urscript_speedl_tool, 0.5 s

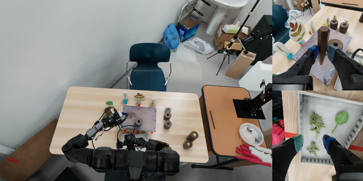R -13 1254 285, 2 100 0, -20 1 98, 36. L -42 1049 444, 78 36 51, 50 13 -86, 17. Camera 1309, 2 85 52, 100 -2 0

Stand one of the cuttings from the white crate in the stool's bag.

speedl(in_tool([0.001, 0.004, 0.017, 0.00, 0.01, 0.00]), a=5) # right
rq_move(158) # right
speedl(in_tool([0.000, 0.000, 0.000, 0.00, 0.00, 0.00]), a=5) # left
rq_move(255) # left
